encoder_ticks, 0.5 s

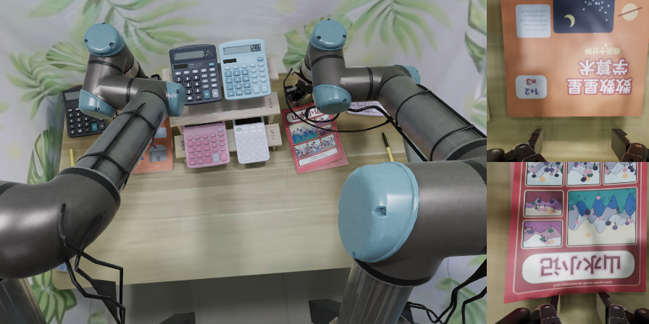R joints 87 -55 92 -128 -90 -9, 669 -200 13, 3 0 -100, -11 99 0, 44. L joints 77 -52 87 -132 -88 -14, 731 283 19, 13 0 -99, -2 100 0, 79. Camera 192 27 922, 31 -3 -95, -9 -100 0
3043,1421,3093,589,1025,1947,44,2925,1458,3035,541,1044,1889,79

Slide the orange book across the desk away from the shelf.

3039,1370,3184,549,1026,1923,44,2924,1466,3042,530,1044,1888,79
